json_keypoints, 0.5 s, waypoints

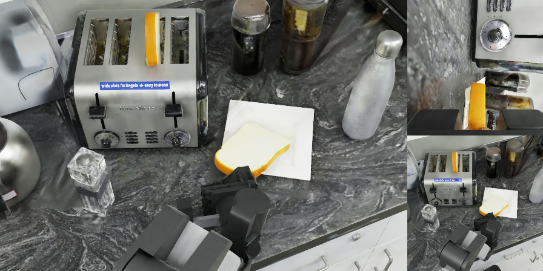R 274 -361 39, 91 -34 -25, 24 -8 97, 10. Camera -192 -15 905, 53 -29 -79, -50 -87 -1
{"arm": {"points": [165.3, -320.2, 69.8, 270.3, -359.8, 24.9, 277.5, -362.4, 54.1]}}

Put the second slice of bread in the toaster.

{"arm": {"points": [158.2, -313.8, 117.0, 263.8, -352.5, 72.7, 270.6, -355.0, 100.6]}}
